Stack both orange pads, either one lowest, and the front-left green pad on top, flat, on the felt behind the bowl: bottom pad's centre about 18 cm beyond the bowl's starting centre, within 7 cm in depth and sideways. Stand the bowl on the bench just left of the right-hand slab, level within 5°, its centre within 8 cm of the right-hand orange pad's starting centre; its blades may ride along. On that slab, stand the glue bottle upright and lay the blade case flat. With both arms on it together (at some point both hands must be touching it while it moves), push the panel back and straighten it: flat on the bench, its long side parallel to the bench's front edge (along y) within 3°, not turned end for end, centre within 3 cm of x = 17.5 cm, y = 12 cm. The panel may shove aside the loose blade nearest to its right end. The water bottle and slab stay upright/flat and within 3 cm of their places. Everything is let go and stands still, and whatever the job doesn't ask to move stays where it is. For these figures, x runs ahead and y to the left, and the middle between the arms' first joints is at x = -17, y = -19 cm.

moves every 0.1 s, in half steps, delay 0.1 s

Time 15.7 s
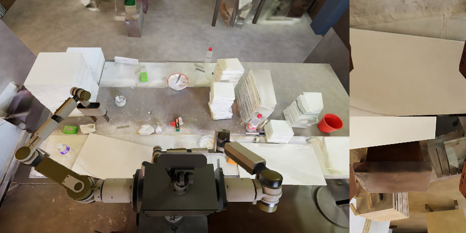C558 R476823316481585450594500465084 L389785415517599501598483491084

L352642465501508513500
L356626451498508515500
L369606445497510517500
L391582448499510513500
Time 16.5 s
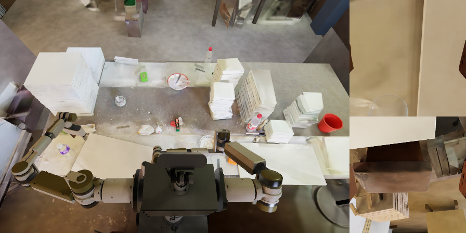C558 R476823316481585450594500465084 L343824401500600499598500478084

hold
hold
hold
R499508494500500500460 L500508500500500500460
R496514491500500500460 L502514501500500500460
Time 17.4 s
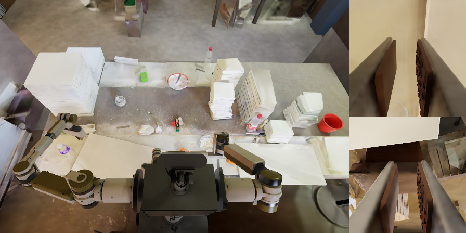C558 R475827313481585450594500465007 L343828401500600499598500478007

R494514487 L503516499
R494514487 L503516499
R494516487 L502516501
R494516487 L502516501
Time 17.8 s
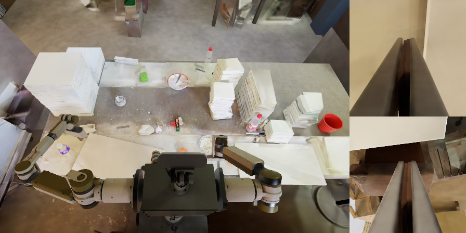C558 R473830311481585451594500465000 L344831401500600499598500478000

R494516487 L502516501
R494514487 L502516501
R495516490 L503514499
R497518493 L503512499
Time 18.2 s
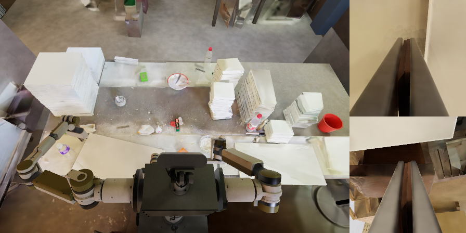C558 R472834308482585450594500465000 L344834401500600499598500478000

R500516493 L501512498
R500516493 L503512499
R499518494 L503512499
R499518494 L501512498
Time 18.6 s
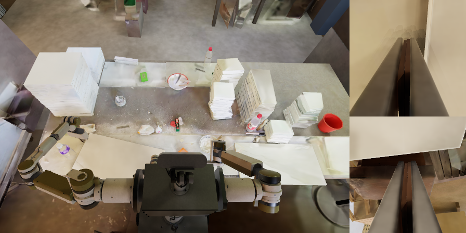C558 R472837307482585450594500465000 L344837401500600499598500478000

R499518494 L501512498
R499518494 L503510499
R502508504 L510506499
R503500514 L515502498
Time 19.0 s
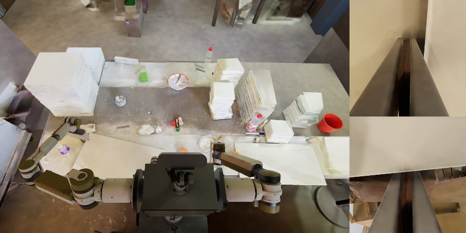C558 R472841306482585450594500465000 L345839401500600499598500478000

R510500518502498501500 L512500496
R516500515504494500500 L510500495500496500500
R520500517507494497500 L508500495
R520500517507496497500 L508500495500496500500
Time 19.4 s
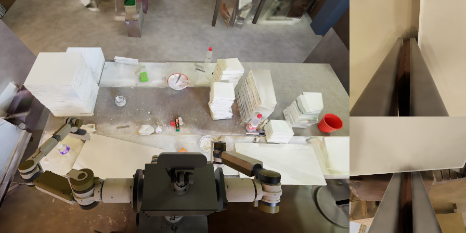C558 R474840308482585451595501468000 L346839400500600500598500479000

R519500515506496499500 L509500496
R520500517506494499500 L509500496500496500500
R520500517506494499500 L510500495
R520502517506496499500 L510500495500498500500
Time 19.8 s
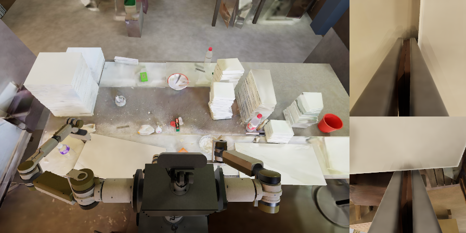C558 R478840311485587453596501472000 L348839400499600500598501482000

R520502517507496497500 L509500496500496500500
R518500516507494497500 L510500495
R518500516506494499500 L510500495501496498500
R520500517506496499500 L510500495
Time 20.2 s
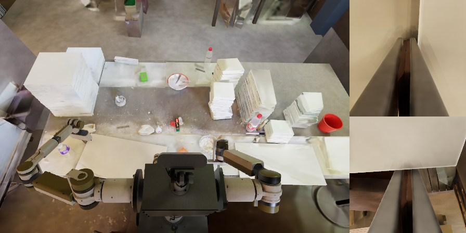C558 R482840314489589456597501476000 L349839399499600500599501484000

R519500519506496499500 L510500495498496499500
R518500516506494499500 L510500495
R520502517506494499500 L509500496500496500500
R518502516506496499500 L512500496
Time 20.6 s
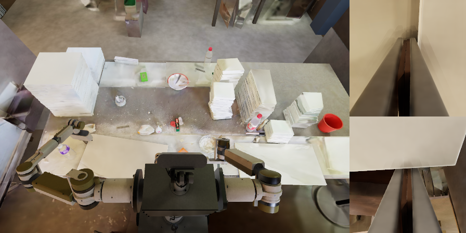C558 R486839317491591459598501480000 L351839398500600500599500487000

R519500519507496497500 L512500496500496500500
R520500517506494499500 L510500495
R518500516507494500500 L510500495500496500500
R518500516507496500500 L512500496
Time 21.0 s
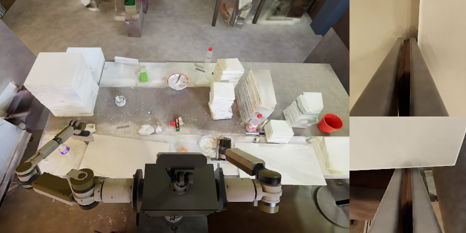C558 R490839320494593463599501484000 L353839397499600500599501489000

R518500516506496499500 L512502496500496500500
R518502516506494499500 L510502495
R518500516506494499500 L513500494498496499500
R518500516506496499500 L511500493
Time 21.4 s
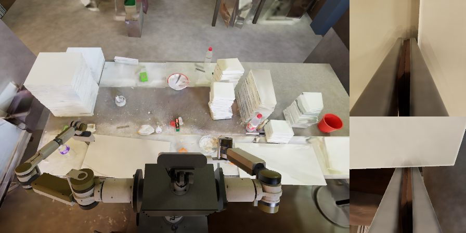C558 R494839323495594466599501488000 L355839396499600500600501492000

R517500518507496500500 L512500496501496498500
R518500516507494500500 L512500496
R518500516506494499500 L510500495500496500500
R516500515504496500500 L512500496
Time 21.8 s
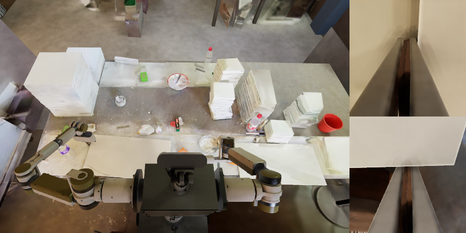C558 R498839326497596471600501492000 L357839395499600500600501494000

R516500515504496500500 L513500494498496499500
R518500516506494499500 L512500496
R518500516507494500500 L512500496500496500500
R518500516507496500500 L512500496
